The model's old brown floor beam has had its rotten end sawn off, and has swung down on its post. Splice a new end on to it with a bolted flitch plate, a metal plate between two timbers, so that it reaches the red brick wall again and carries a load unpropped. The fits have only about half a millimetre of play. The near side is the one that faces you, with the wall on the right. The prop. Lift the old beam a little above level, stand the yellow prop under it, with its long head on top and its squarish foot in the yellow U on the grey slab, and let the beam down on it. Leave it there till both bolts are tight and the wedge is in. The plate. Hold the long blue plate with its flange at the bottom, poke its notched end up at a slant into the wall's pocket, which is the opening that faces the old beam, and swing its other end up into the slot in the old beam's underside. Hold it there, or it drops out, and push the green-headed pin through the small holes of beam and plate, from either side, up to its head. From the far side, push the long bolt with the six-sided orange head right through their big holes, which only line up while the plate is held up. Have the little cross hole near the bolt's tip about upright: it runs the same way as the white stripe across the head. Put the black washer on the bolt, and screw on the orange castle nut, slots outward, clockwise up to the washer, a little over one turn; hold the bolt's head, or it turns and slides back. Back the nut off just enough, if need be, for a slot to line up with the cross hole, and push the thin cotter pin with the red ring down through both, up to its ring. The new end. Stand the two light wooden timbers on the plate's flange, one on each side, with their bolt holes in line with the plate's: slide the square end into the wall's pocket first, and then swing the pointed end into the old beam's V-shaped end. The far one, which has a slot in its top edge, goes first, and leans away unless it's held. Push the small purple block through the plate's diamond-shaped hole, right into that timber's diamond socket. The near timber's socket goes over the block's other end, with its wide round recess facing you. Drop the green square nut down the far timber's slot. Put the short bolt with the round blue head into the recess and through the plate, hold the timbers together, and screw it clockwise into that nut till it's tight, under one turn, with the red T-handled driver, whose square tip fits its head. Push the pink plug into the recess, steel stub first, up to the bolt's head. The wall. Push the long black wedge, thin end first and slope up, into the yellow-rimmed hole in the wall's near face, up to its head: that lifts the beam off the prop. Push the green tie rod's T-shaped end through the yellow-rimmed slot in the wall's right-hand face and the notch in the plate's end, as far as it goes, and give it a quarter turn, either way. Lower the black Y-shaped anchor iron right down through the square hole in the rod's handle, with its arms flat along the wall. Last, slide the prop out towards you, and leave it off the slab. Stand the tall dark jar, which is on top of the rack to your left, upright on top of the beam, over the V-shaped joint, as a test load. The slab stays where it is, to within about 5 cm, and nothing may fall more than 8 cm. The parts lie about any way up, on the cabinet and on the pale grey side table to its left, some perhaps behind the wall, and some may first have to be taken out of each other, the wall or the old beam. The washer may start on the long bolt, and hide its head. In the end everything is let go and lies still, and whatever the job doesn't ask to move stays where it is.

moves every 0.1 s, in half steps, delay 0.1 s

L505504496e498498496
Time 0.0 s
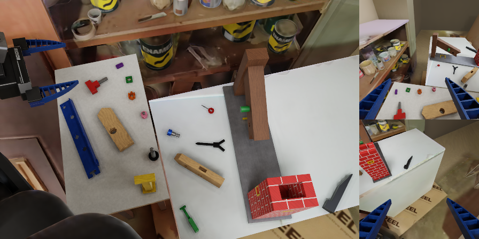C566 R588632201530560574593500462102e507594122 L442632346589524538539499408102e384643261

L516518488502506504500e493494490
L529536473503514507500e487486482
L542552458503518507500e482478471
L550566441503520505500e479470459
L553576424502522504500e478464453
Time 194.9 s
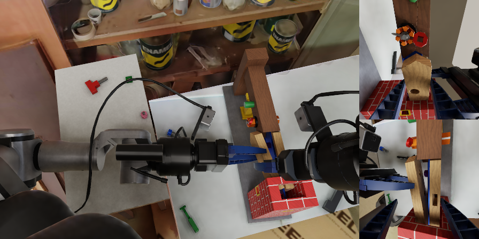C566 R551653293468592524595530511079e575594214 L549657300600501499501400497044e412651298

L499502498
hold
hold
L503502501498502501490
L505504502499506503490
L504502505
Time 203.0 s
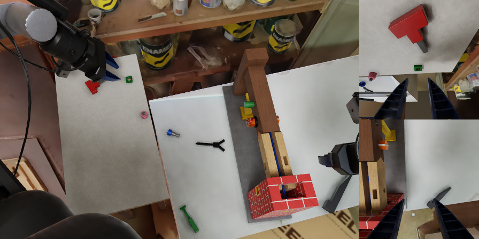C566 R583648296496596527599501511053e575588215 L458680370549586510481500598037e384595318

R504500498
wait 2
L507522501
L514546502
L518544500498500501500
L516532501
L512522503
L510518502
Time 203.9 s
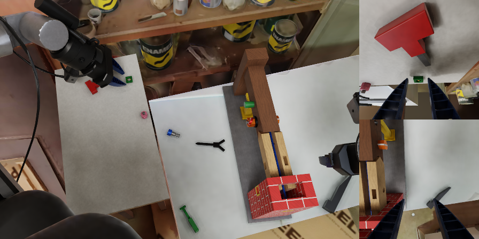C566 R583648296496596527599501511053e575588215 L461690371549587509481500598037e386601319

L508508503
hold
L500500500500500500464
L498500501500500500464
L498500501500500500478
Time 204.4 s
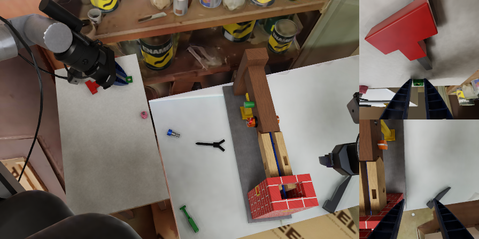C566 R583648296496596527599501511053e575588215 L462691371549587509482500598019e387603320

L498500501500500500481
L500500500500500500481
L500500500500500500481
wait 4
L501476497
L502450495503504501490
L516446468512526501490
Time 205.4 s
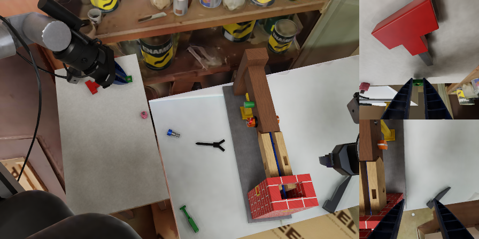C566 R583648296496596527599501510053e575588215 L462686370549587509483500599019e386600320

L528456438517544503490
L536464421520550504490
L540464421523554502490
L548464424525556501490
L553462431525554501490
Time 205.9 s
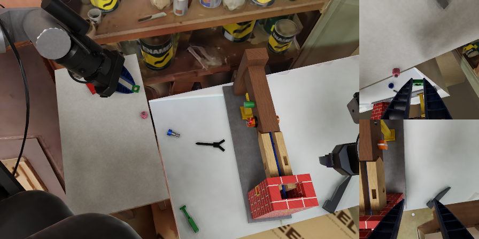C566 R583648296496596527599501510053e575588215 L472676352550587503529481594019e386590320

L567458440527554501490e514502511
L574456445529554500490e519524517
L584452449529554495490
L585452451529554495490
L586452453531552496490
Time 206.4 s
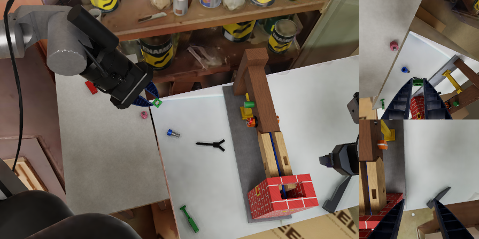C566 R583648296496596527599501510053e575588215 L490665338550587500569460561019e393593324

L587452455533552495490
L590452455532552494490
L588454456532550494490
L586456457535550495490
L584458458535550495490
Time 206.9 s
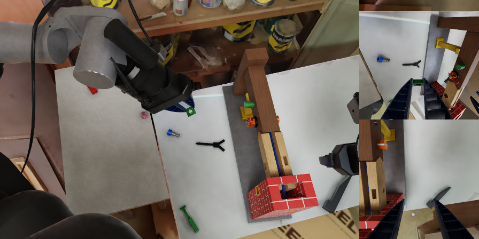C566 R583648296496596527599501510053e575588215 L511654327553585503584447509019e410603332

L584460458536548492490
L582462459536546492490
L578466459539546493490
L577468461540546492490
L574472461539544493490
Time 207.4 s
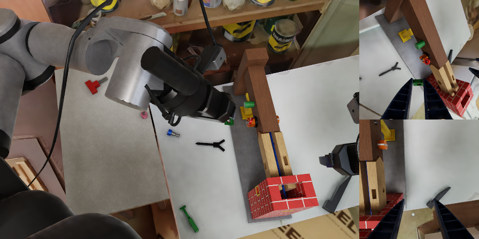C566 R583648296496596527599501510053e575588215 L532645317561579507572448454019e431606335

L574474461539542493490e574506494
L567484459542542491490e562510491
L560494458541542489490
L552506456541542489490
L546514456541540489490
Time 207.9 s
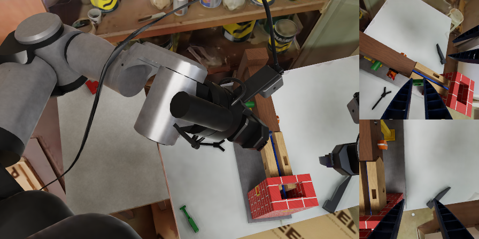C566 R583648296496596527599501510053e575588215 L549642307571570511543470415020e446607333

L541522452541538489490
L540522453543538488490
L531520459537534489490
L526518466530528493490
L513512481514514498490
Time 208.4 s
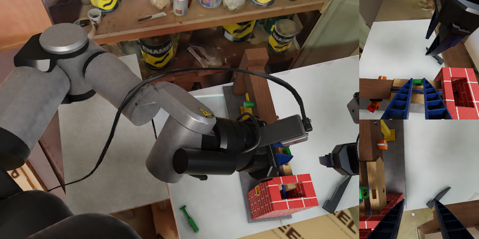C566 R583648296496596527599501510053e575588215 L559647297580559510511502401020e452610331

L504504494
hold
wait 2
L500502500
L500506500
L498510501
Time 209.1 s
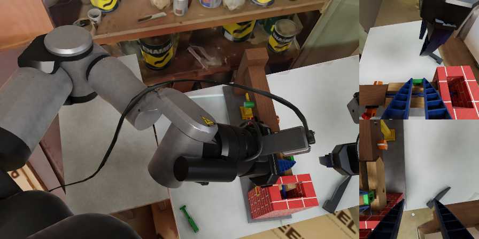C566 R583648296496596527599501510053e575588215 L560647296581558510510503401020e453611330

L496510500
L497508499
L497506499
L497506499
L499508498
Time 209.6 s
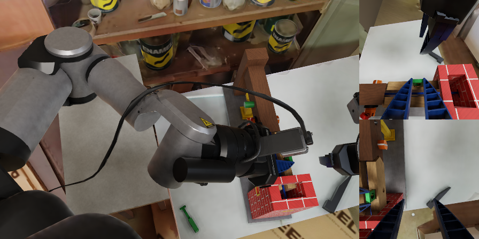C566 R583648296496596527599501510053e575588215 L559649296580559510510503401020e452612330

L499508498
L497510499
L497508499
L497508499
L498508501
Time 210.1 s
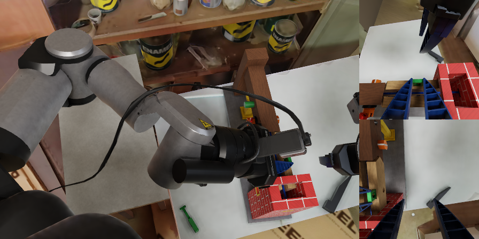C566 R583648296496596527599501510053e575588215 L559650296581558510510503401020e452612330

L498506501
hold
hold
L500502500500500500514
L500502500500500500507
hold
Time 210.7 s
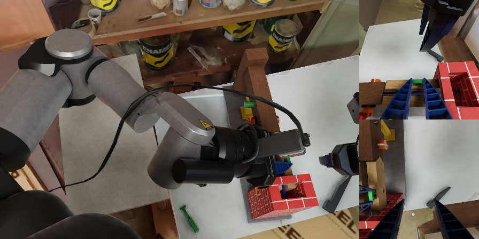C566 R583648296496596527599501510053e575588215 L559650297581558510510503401027e452613330

hold
hold
hold
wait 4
R477500502 L478486495
R454498502 L457470494
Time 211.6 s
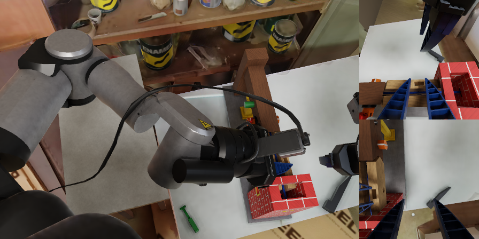C566 R581648296496596527600501509053e575588215 L557650296580559510510503401026e447612331

R422498499500498500509 L434484516499506498500
R403500495500500500509 L419506543500510496500
R402504489500496500505 L400534560499512494500
R410506483 L393542564498516492500
R442520485 L389554570497516495500
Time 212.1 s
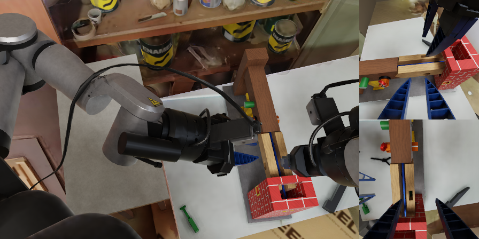C566 R559648294496596527600502509061e575589214 L536652303584554497497500400026e422605333

R470536492 L391556569500514496500
R488544494 L391562569500514496508e404446466
R492540497 L392564566498516496508
R496524500e498524501 L393570568498512496505
R494508501e497516504 L394570566500514496500
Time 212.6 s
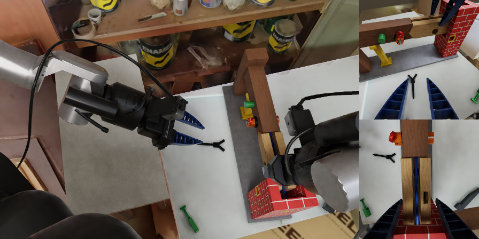C566 R556656293497596527600501510061e575592213 L509666318586547482480499402033e397594328

R494500501501500502486 L399574557500514496500
R496500502501500502486 L404572554501512497500
R498500501500500500460 L428558539499508498500
R498500501500500500460 L448544531502506499500
R500500500500500500461 L475522516
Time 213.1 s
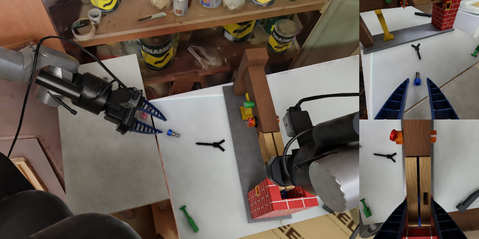C566 R555656293495596527599502510040e575594213 L488681329586543472469499405033e395597326

R501500502500500500461 L491508509e494510496
R501500502500500500461 Le494506496
L500500504
L502500504
L502500504
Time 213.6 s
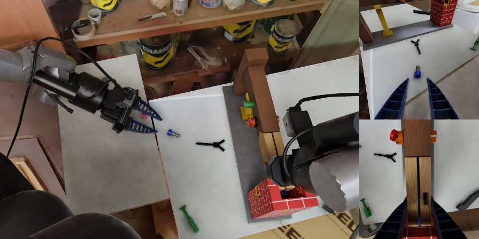C566 R556657293495596527599502510040e575594213 L487682329585543471469498405033e394599326

L500500504
L500500504
L501500506
L503500505
L502500504
L502498504
L503498505
L501500506
L501500506
L501498506
L501498506
L501498506
L502498504
L502498504
L501500506
L500500509
L501500506
L502498504
L502498504
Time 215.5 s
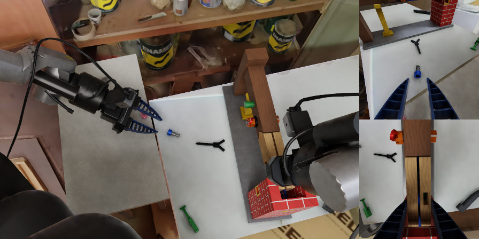C566 R556657293495596527599502510040e575594213 L487682329585544472469499405033e395600326

L501498506
L501498506
L501500506
L514516502502498499500
L528530498
L530528497500496500500
L522520501
L519512502
L519508502
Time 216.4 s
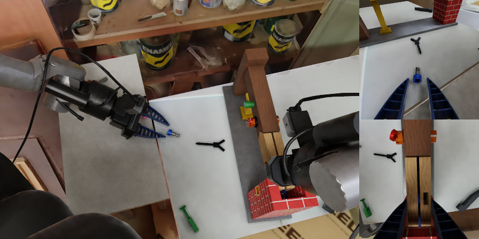C566 R556657293495596527599502510040e575594213 L493688327586543473471498404033e397605326

L511504504
L504502505
L501502506503500501467
L500500504503500501467
L501500506503500501481
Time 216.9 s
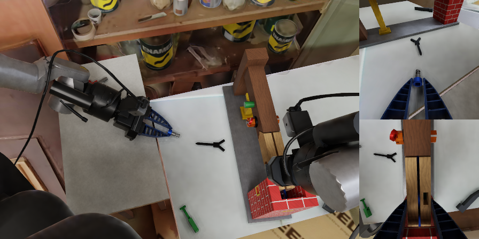C566 R556657293495596527599502510040e575594213 L494689327586543473471498404017e398606326

L501500506503500501483
L501500506503500501483
L499500507503500501483
L499500507
L501500506
L501500506
L501500506
L500500504
L499500507
L498500505
L500500504
L500500504
L500500504
L500500504
L500500504
L500500504
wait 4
L502474499497498499490
L505448496494498501490
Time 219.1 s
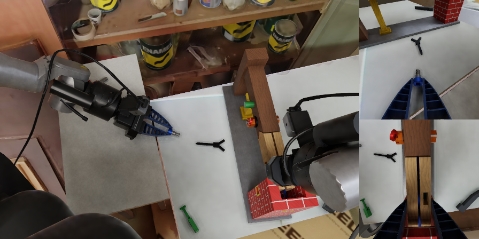C566 R556657293495596527599502510040e575594213 L494687328586544474471499404017e398606327

L526448479471494500490
L545460468449488500490
L553470457442488499490
L554474459442488499490
L553474457442488499490
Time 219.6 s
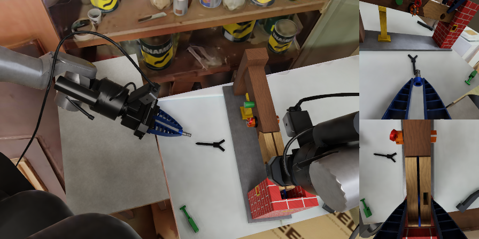C566 R556657293495596527599502510040e575594213 L504677321589532467482458411017e401605328

L551474458441488501490
L551474458441488501490
L553472457442488499490e515540495
L553472457440488500490e514546491
L552474460440486500490
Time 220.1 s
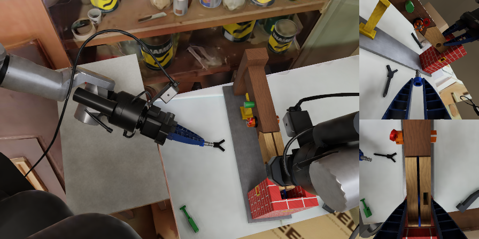C566 R556657293495596527599502510040e575594213 L518671311593515466493417445017e406614328

L550474461440486500490
L549474459441486501490
L549474459441486501490
L551472458440488500490
L550474461440488500490
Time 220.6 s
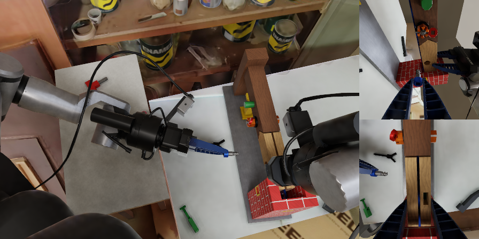C566 R556657293495596527599502510040e575594213 L531665302597500475499400496017e410625324

L550474461438486500490
L541478465449488500490
L533480471460490499490
L518488487478494499490
L504494494493500499490
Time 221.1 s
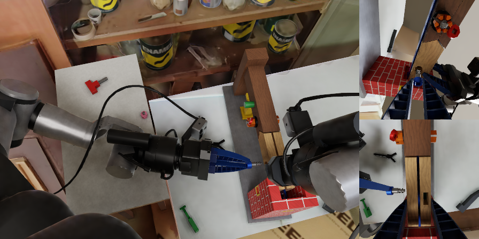C566 R556657293495596527599502510040e575594213 L541660295599493486498406535017e413636318

hold
Le496506491
Le496508491
hold
hold
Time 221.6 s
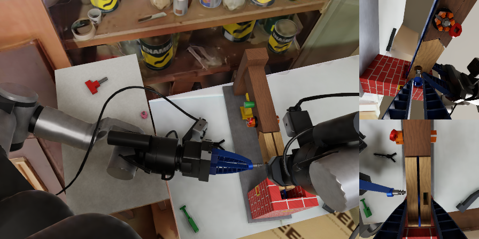C566 R556657293495596527599502510040e575594213 L541660295599493485498406535017e413637316

hold
L504498500
L506498499
L509498500
L507498501
L507498501499498498490
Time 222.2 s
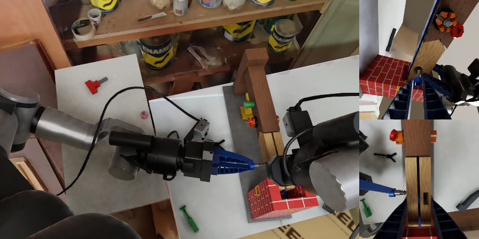C566 R556657293495596527599502510040e575594213 L542660295599493486498406535017e413638316

L509498500
L508500498
L506500499
L506498499
L509498500
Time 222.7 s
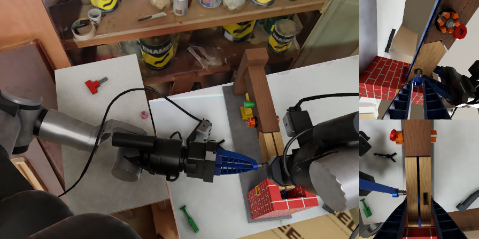C566 R556657293495596527599502510040e575594213 L544660295599492486497407535017e415639315

L509498500
L507498501
L504498500
L506498499
L506498499
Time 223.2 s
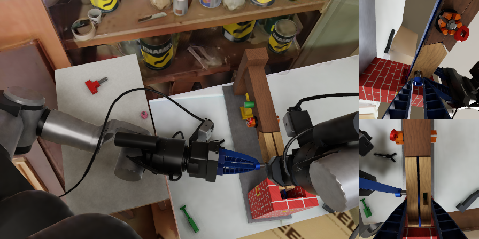C566 R556657293495596527599502510040e575594213 L545660295599492486497406535017e416639315

L504498500
L507498501
L509498500
L509498500
L509498500
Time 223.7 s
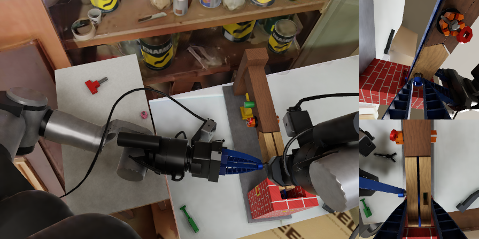C566 R556657293495596527599502510040e575594213 L547660295599492487497406535017e417640315

L509498500
L510498502
L507498501
L507500501
L510500502
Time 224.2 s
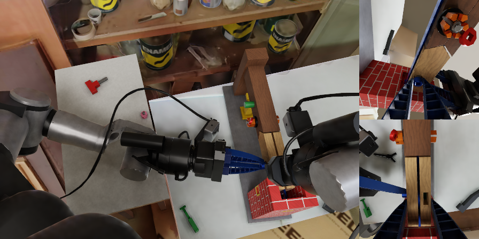C566 R556657293495596527599502510040e575594213 L548660295599492486497406535017e419640315

L510498502
L509500500e504508494
L508500503e501506493
hold
L500500500
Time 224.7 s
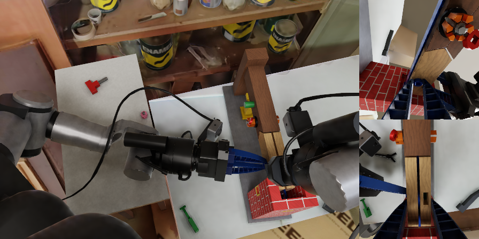C566 R556657293495596527599502510040e575594213 L550660295599492486497406535017e420641314

hold
hold
hold
L500500500500500500514
L500500500500500500508
L500500500500500500505
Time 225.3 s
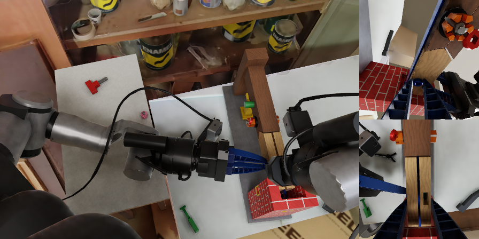C566 R556657293495596527599502510040e575594213 L550660295599492486497406535025e419641314

hold
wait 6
L476500500
L451502499
L432506510508500503500
L424506518516498506500
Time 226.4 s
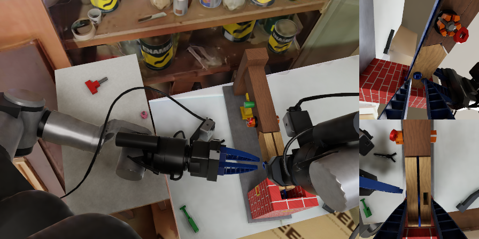C566 R556657293495596527599502510040e575594213 L542660296599493486498406533025e412637315

L409506541531496514500
L396510556542494520500
L392512566548494522500
L390514563548494522500
L391516565550494521500e422416479
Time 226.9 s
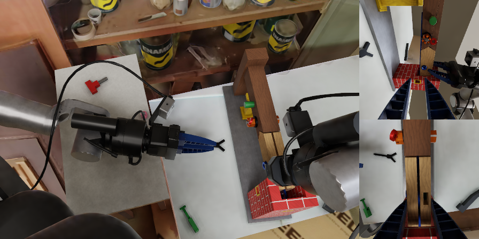C566 R556657293495596527599502510040e575594213 L516663311599513492513401495025e391619316

L390520563548494522500e431420471
L391520565549492523500
L390520563550492523500
L389522561548494522535
L389524561546494523535
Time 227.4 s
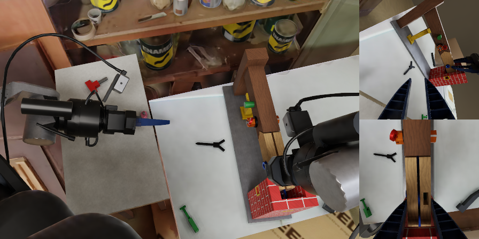C566 R556657293495596527599502510040e575594213 L488668328594532509532418453037e376600309

L391524565549492523522
L389526564548492522505
L389526564547492520500
L390528563548492522500e467510436
L392528562547492520500e471524434
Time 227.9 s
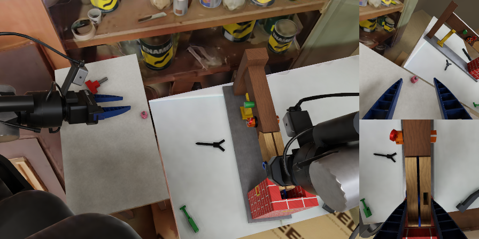C566 R556657293495596527599502510040e575594213 L460674345586541531549456425059e369595297

L392532562547492520500
L397534558542492518500
L402534555541494516500
L427526541533496513500
L446520532522496509500
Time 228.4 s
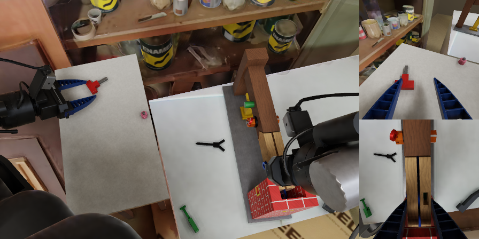C566 R556657293495596527599502510040e575594213 L434683360576538552558496418059e365603286

L476508516511498504500
L495502503
L504498498
hold
hold
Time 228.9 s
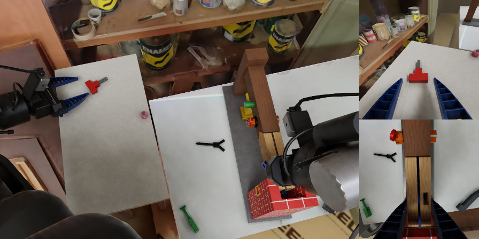C566 R556657293495596527599502510040e575594213 L431684362575537554559500419059e366607285

L515514508
L526530518
L526528518501502497500
L522522514
L519514511
L518508509
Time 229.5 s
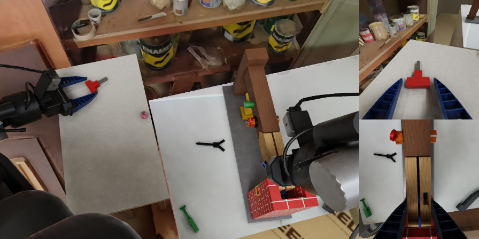C566 R556657293495596527599502510040e575594213 L436690366576536554558500418059e368613288

L510504506
L503502501
L500502500500500500460
L501502497500500500460
L501502497500500500460
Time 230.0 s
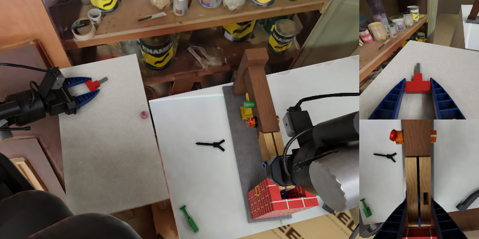C566 R556657293495596527599502510040e575594213 L437690366576536554558500418044e369614289

L502502499500500500460
L500502500498500501460
L499502498498500501460
hold
hold
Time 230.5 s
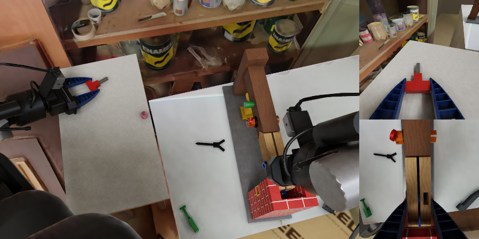C566 R556657293495596527599502510040e575594213 L437690366576536554558500418044e368612289

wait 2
L501476497
L503452496
L539450475483506492490
L569466450465508486490
L592472432457512483490
L600476426452512483490
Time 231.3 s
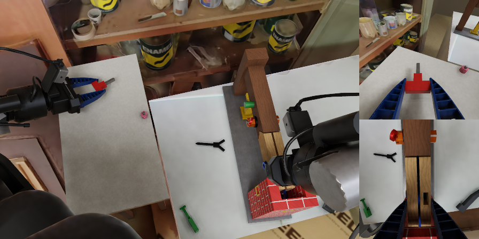C566 R556657293495596527599502510040e575594213 L450681357581541542554477419044e368603294

L604476424451512481490
L604474424453512480490
L604474424453512480490
L605472424451514481490
L606472425451514481490
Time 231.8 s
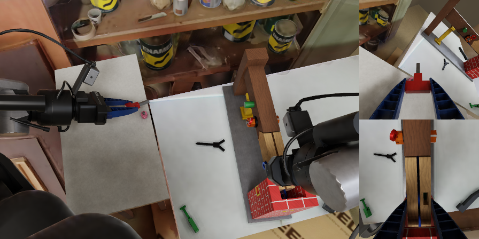C566 R556657293495596527599502510040e575594213 L476676337591539514539433436044e375598307

L607470427453512480490e532536536
L606468425455512479490e534550530
L606466425454512477490
L606468425452512478490
L607468427452512478490
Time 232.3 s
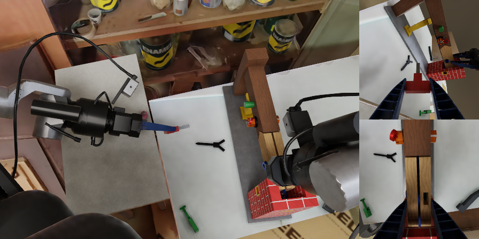C566 R556657293495596527599502510040e575594213 L502669318597524491520406472044e386610316

L606468425452512478490
L606468425454512477490
L601468428455512479490
L597470430456512481490
L576476446465508483490e565564487
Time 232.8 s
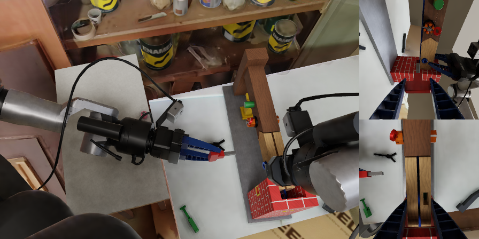C566 R556657293495596527599502510040e575594213 L529663299597499476503401515044e401627318

L556480460474506488490e550550483
L527490483488504494490
L508492494
hold
hold
